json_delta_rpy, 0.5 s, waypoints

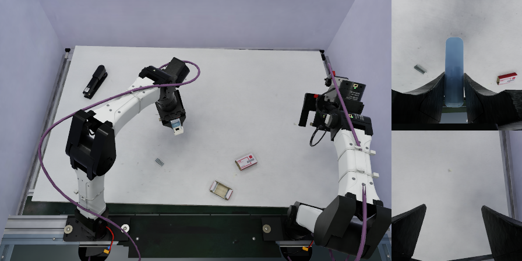R 301 -386 178, 67 -13 -73, -19 -98 0, 94. L 329 69 113, 21 -10 -97, 28 -95 16, 28. Camera -175 12 948, 49 -1 -87, 0 -100 1

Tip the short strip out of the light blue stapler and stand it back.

{"right": {"position": {"x": 0.0, "y": -0.1, "z": -0.3}, "rotation": {"roll": -0.3, "pitch": -0.1, "yaw": -0.2}}, "left": {"position": {"x": -77.8, "y": -13.1, "z": -0.5}, "rotation": {"roll": -3.6, "pitch": 26.6, "yaw": 6.1}, "grip": 0.00}}
